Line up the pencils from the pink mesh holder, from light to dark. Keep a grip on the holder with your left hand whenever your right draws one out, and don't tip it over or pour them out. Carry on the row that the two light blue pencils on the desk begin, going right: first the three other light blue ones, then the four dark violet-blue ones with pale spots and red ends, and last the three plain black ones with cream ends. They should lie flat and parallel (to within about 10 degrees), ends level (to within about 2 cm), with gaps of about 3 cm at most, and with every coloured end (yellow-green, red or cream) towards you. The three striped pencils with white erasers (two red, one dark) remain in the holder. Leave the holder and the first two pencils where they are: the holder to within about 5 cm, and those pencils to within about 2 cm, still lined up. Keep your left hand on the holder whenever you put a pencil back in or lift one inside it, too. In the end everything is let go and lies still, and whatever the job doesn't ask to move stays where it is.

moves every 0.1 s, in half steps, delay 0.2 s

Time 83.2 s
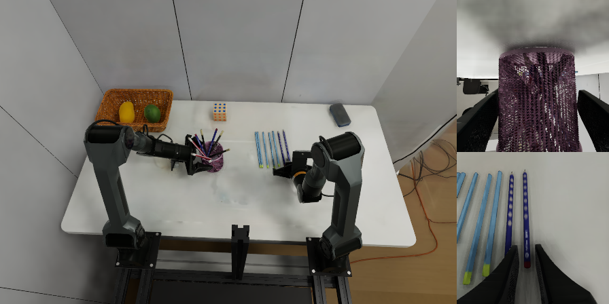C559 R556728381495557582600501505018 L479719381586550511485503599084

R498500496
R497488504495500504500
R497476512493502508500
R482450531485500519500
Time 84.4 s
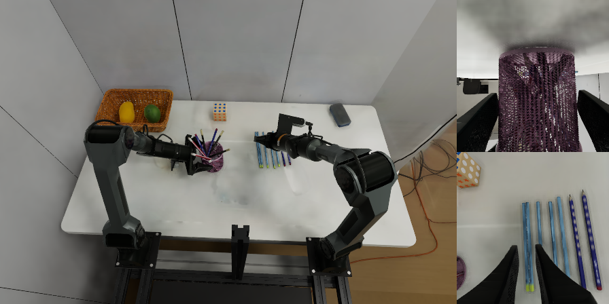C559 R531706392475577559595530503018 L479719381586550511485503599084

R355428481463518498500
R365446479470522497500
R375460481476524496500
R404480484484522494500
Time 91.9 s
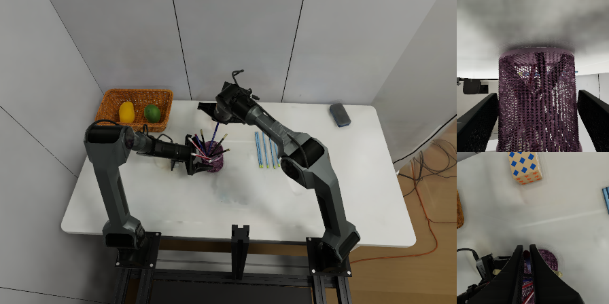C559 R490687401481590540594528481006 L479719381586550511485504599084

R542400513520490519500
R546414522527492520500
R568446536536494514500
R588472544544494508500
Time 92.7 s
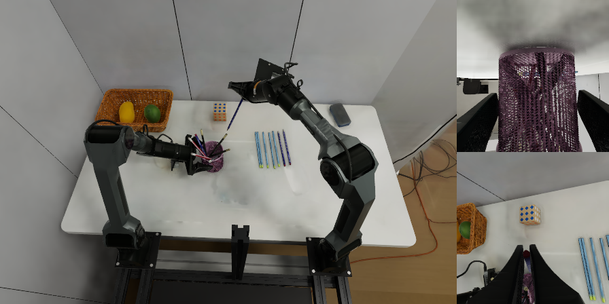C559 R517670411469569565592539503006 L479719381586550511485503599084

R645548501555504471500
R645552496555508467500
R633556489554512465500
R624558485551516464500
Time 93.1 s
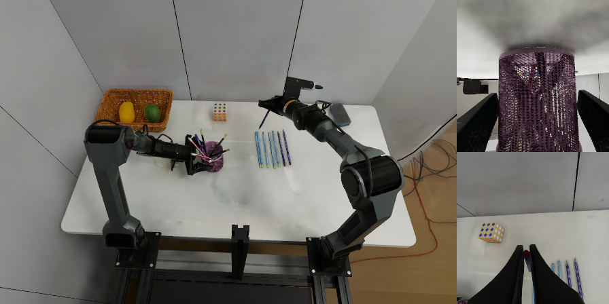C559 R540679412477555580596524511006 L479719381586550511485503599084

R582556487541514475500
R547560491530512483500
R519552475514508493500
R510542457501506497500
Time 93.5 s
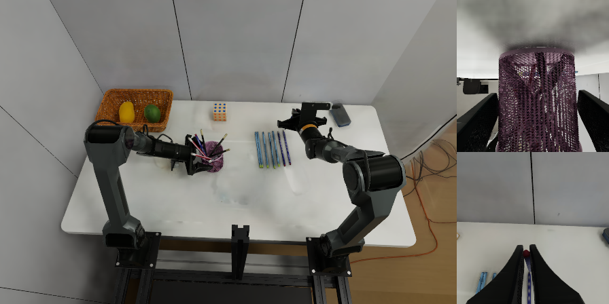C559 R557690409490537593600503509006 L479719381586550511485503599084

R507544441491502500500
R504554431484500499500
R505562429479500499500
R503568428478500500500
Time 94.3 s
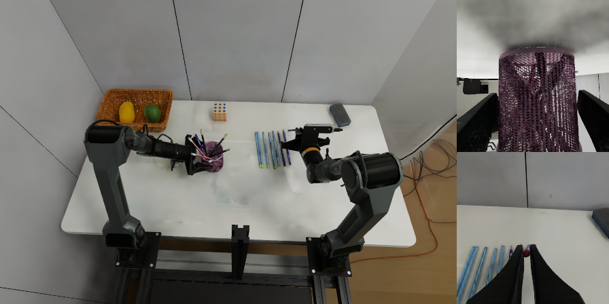C559 R560700395493536593600500507007 L479719381586550511485503599084

R505594442473502500500
R504594445473502500500
R503592452476502501500
R503590456476504501500
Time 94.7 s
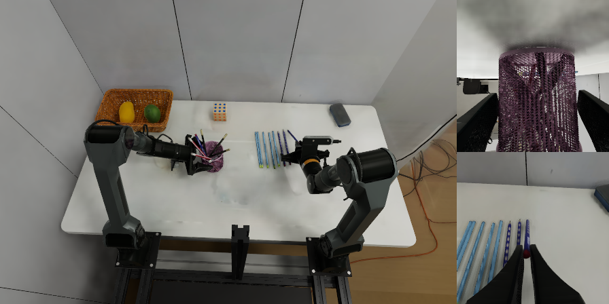C559 R561710387494544590600499507007 L479719381586550511485503599084

R503578465480504501500
R503566474483502502500
R504550480487502502500
R503542483489502501500
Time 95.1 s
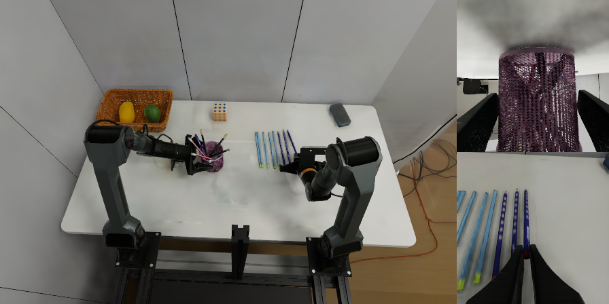C559 R561723382494553584600500507007 L479719381586550511485503599084

R502528486491502500500
R501520488494502501500
R501514488494502501500
R501514488494502501500
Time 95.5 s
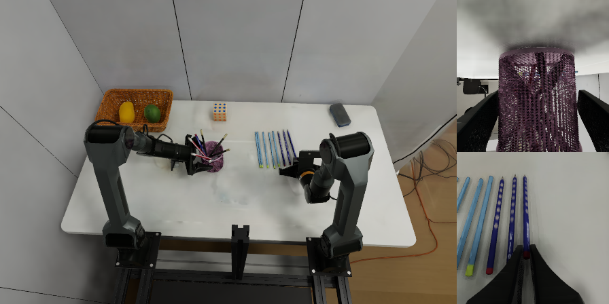C559 R561727381495555583600500507006 L479719381586550511485503599084

R501512488494502501500
R501512488494502501500
R501512488494502501500
R502512490494502501500
R502512490494502501500
R502512490494502501500
R502512490494502501500
R502512490
R502512490
R502512490
R502512490
R502510490
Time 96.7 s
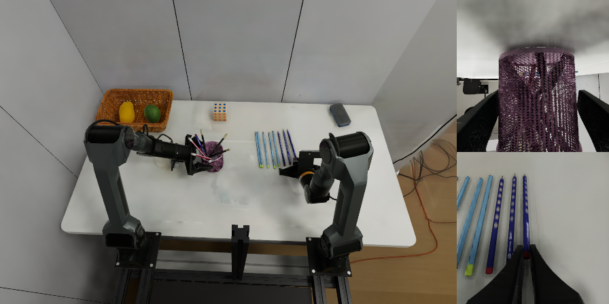C559 R561727381494556583600500506006 L479719381586550511485503599084

R501508493
R502506495
R502506495
R502506495
R502506495
R503504496
R503504496
R501504497
R501504497
R501504497
R501504497500500500514
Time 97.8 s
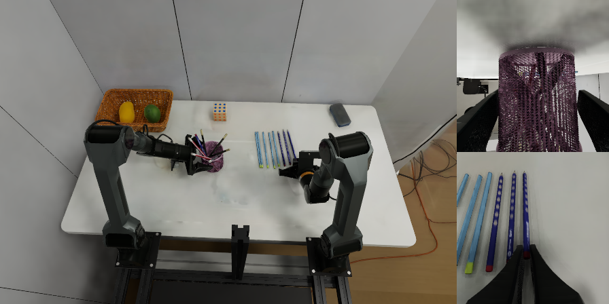C559 R561728381495557582600501506006 L479719381586550511485503599084

R501502497500500500512
R500498500500500500506
R499494503
R498492505
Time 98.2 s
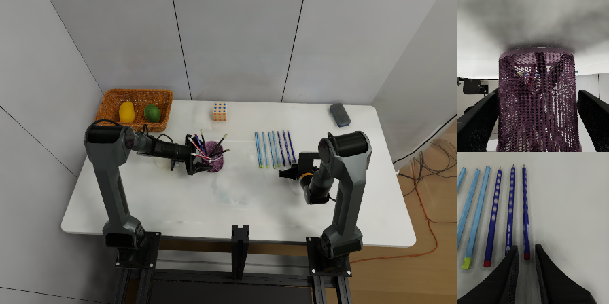C559 R561729379495558581600501506018 L479719381586550511485503599084

R499488507
R499476516
R498466523502498499500
R479444535497490499500
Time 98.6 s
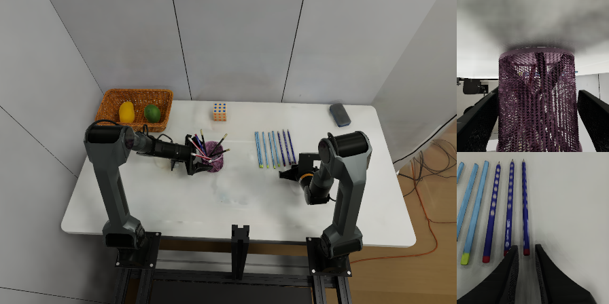C559 R561730378495560580600501506018 L479719381586550511485503599084

R465426546495484498500
R424416546491474500500
R393412541487464500500
R367412529484460499500
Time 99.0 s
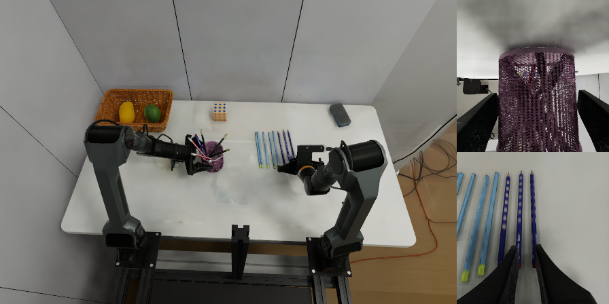C559 R558723382491564576599502510018 L479719381586550511485503599084

R360414519484458499500
R358416509484460499500
R360416505482464500500
R359414502484466499500
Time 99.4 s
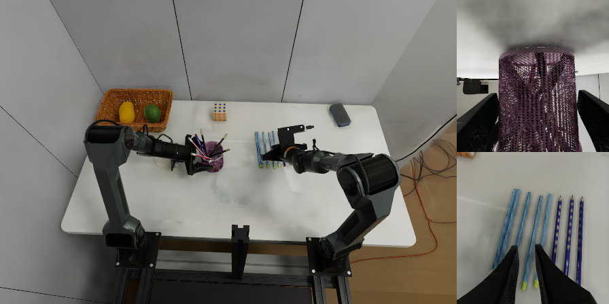C559 R538712387476572565595504531018 L479719381586550511485503599084

R360412499486468498500
R358420495485470496500
R359428493484470494500
R356440496486470494500
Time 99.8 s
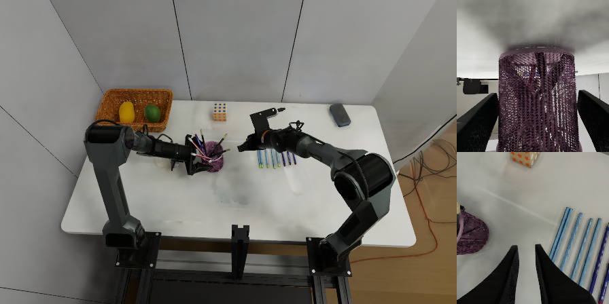C559 R514700387465579550587508548018 L479719381586550511485503599084

R354448497486472494500
R365462501489476496500
R378472501492480497500
R406480503496484500500
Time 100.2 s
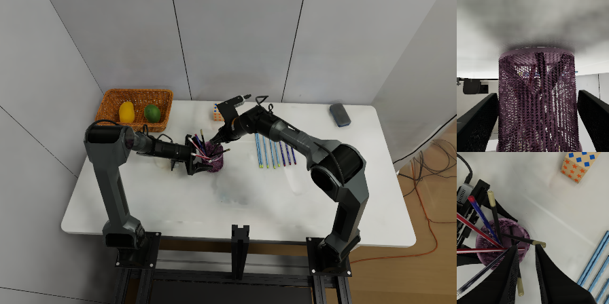C559 R490692386462586535579510561018 L479719381586550511485503599084

R426482503498488501500
R457480503501494502500
R478478506
R490478507504500505500
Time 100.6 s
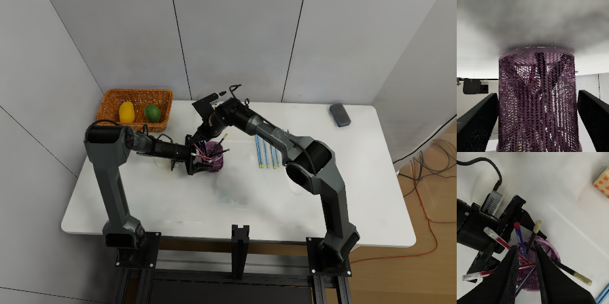C559 R475692386462588527573511567018 L479719381586550511485503599084

R493478508505500506500
R493478508505500506500
R493478508505500506500
R494478510505500506500
R494478510504500505500
R494478510504500505500
R493478508505500506500
R495478509505500506500
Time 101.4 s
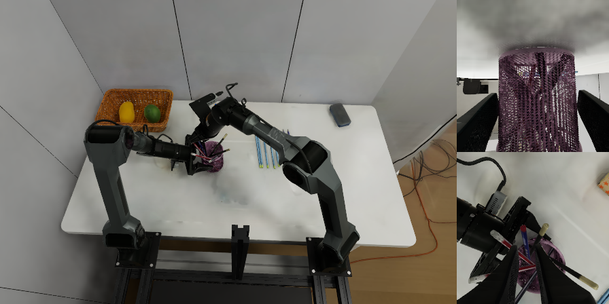C559 R474692385462589526573511568018 L479719381586550511485503599084

R494478510507500505500
R493478508507500505500
R495478509507500505500
R495478509505500506500
R495478509505500506500
R495478509507500505500
R494478510507500505500
R494478510507500505500
R495478509507500505500
R495478509507500505500
R494478510507500505500
R494478510507500505500
R496478511507500505500
R494476510507500505500
R490480511507500505500
R486484513507498505500
R483488515507496505500
R479490517509496505500
R479486517510496506500
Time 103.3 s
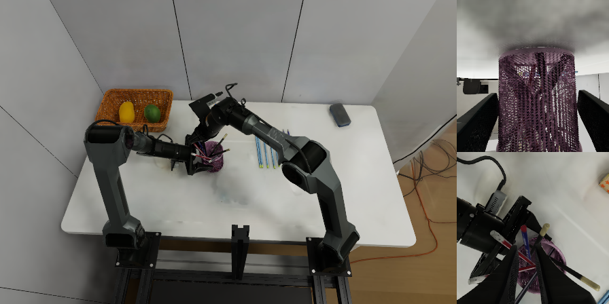C559 R474693386462589525573512568018 L479719381586550511485503599084

R481486516510496506500
R479486517510498506500
R478486519511498508500
R478486519509498509500
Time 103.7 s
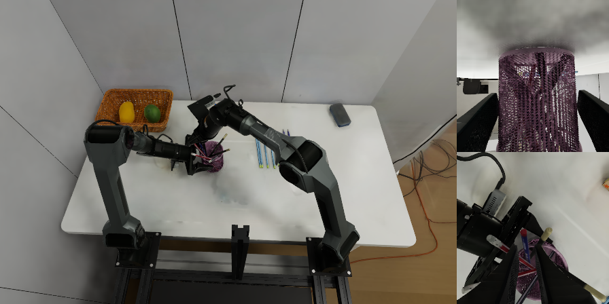C559 R473696386463590525572511569018 L479719381586550511485503599084

R480484519509498509500
R481486520511498508500
R481486520511500508500
R479486521509500509500
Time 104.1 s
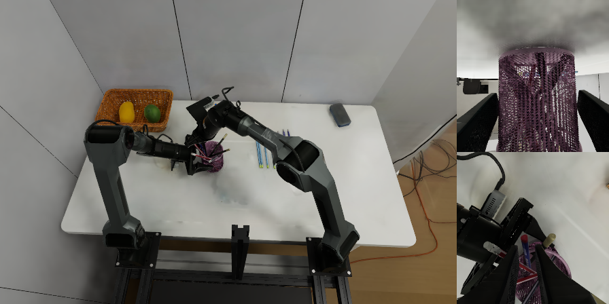C559 R471698387463590524571511569018 L479719381586550511485503599084

R482482518508500507500
R483478515508500507500
R485474514509500509500
R486472513508500507500
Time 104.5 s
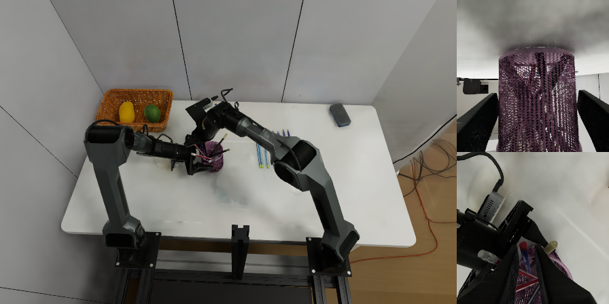C559 R470700388463589525571511569018 L479719381586550511485503599084

R488472512508500507500
R488472512508500507500
R490474511508500507500
R488474512508500507500
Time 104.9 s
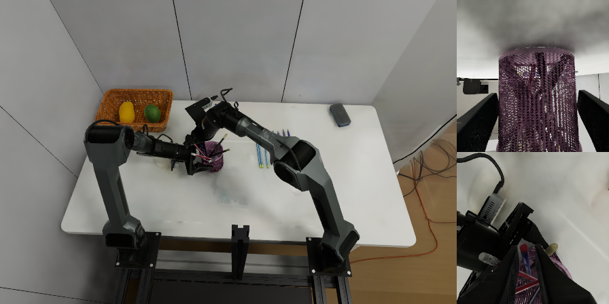C559 R470700388462589525571511569018 L479719381586550511485503599084

R488474512508500507500
R489474510508500507500
R489474510508500507500
R488474512508500507500
R488474512508500507500
R490474511508500507500
R490474511508500507500
R490474511508500507500
R490474511508500507500
R488474512508500507500
R490476511508500507500
R493478508505500506500
R494482505504500505500
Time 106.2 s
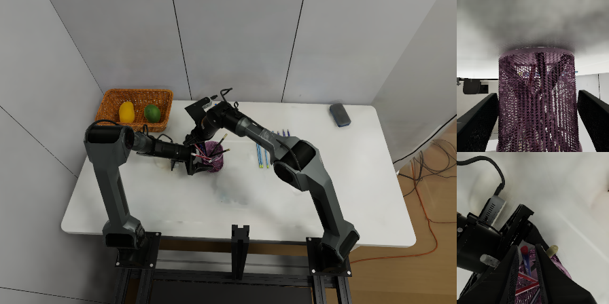C559 R470699388461589526571511569018 L479719381586550511485503599084

R495482504
R495482504
R495482504
R495482504
R495482504504500503495
R495484504504500503495
R497486504504500503495
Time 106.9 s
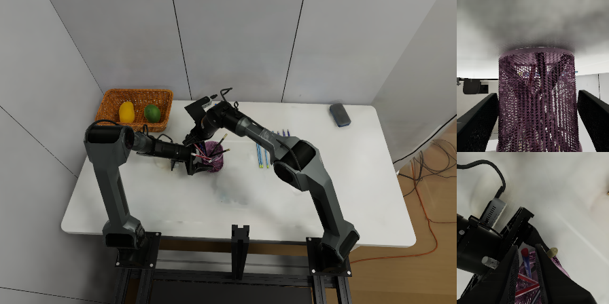C559 R469699389461588526571511569017 L479719381586550511485503599084

R499490503504500503495
R499490503503500501495
R498490501503500501495
R498492501501500502495
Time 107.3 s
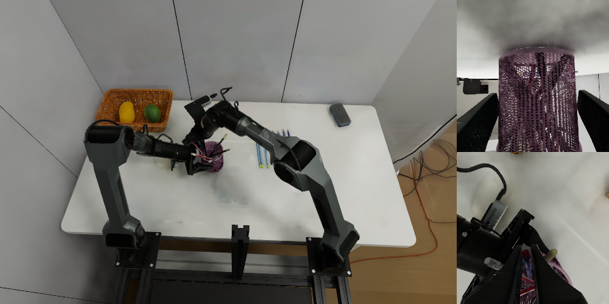C559 R469698389460588527571511569007 L479719381586550511485503599084

R498492501501500502495
R498494501503500501495
R499492503503500501495
R498492501501500502508
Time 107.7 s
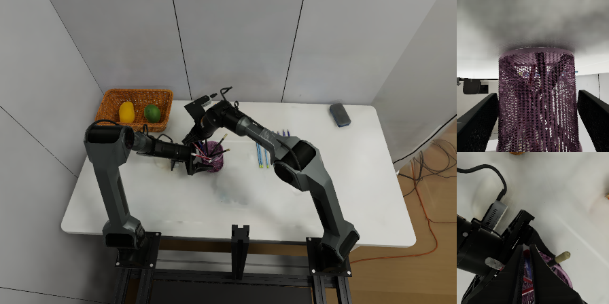C559 R469698389460588527571511569006 L479719381586550511485503599084

R498494501
R493478508
R488462517501498502500
R485440525502498504500
